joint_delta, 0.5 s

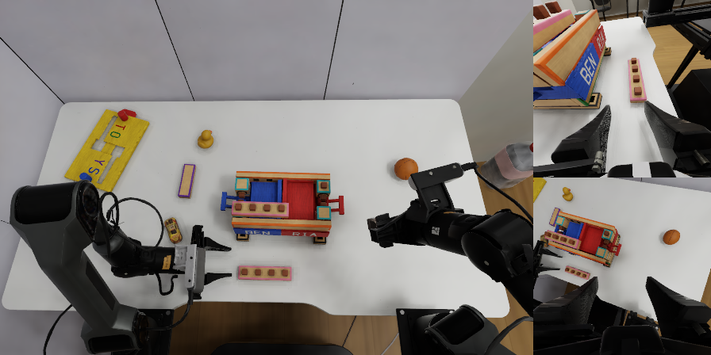R joints 28 52 -46 1 60 15, 193 -203 239, 39 24 -89, 26 -95 -15, 82. L joints 6 118 -12 84 -58 16, 151 136 35, 5 -84 -54, -100 -5 -2, 55. Camera 12 8 854, 40 3 -92, 0 -100 -4

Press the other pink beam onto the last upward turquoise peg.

R500500500500500500499 L492520503528482517501
